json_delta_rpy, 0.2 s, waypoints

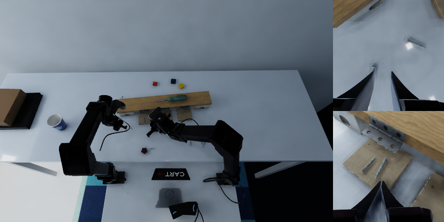R 294 102 21, 55 59 -59, 72 -69 -1, 1. L 254 287 45, 12 -12 -99, -46 -89 5, 21. Camera -145 6 933, 49 1 -87, 1 -100 -1

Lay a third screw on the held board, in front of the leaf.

{"right": {"grip": 0.02}, "left": {"position": {"x": -6.5, "y": 11.3, "z": -1.8}, "rotation": {"roll": 1.4, "pitch": -0.4, "yaw": -3.1}, "grip": 0.25}}
